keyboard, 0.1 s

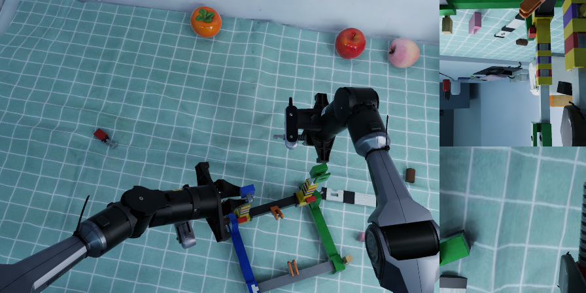R 195 920 443, -17 97 17, 2 -17 99, 16. L 44 830 275, 82 50 26, -29 -3 96, 12. Camera 1022, 0 91 42, 100 0 0

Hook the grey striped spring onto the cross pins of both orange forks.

R> d1 r26 i3 x16 L> x12
